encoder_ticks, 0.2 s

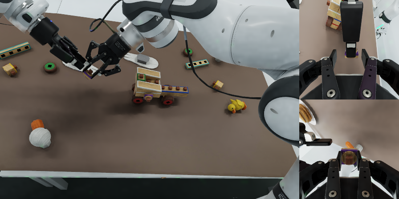R joints 22 24 14 -97 52 114 17, 443 122 165, -41 67 -61, -30 -74 -61, 31. L joints -18 3 6 -121 -52 101 86, 460 149 188, -29 -74 -61, -87 -7 49, 54. Camera 8 11 714, 52 -15 -84, -2 -99 16
2294,2323,2210,939,2642,3345,2244,31,1845,2077,2112,666,1454,3199,3025,54

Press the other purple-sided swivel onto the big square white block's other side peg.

2289,2325,2214,939,2644,3346,2242,0,1842,2076,2108,663,1454,3202,3023,54
